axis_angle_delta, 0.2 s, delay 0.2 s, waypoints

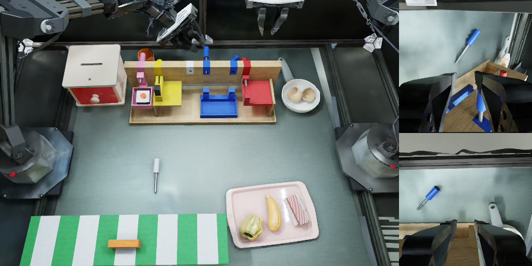R 355 -190 139, -12 1 -99, -3 -100 -1, 24. L 344 12 93, -12 -73 -68, 1 -68 73, 24. Camera -289 26 770, 44 -1 -90, -2 -100 1

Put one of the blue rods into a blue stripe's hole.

right position: 0.0 0.0 -0.1; rotation: -0.16 -0.91 0.39 0.2; gripper: 2.3
left position: -2.4 -0.4 0.7; rotation: -0.25 -0.33 -0.91 1.8; gripper: 2.3
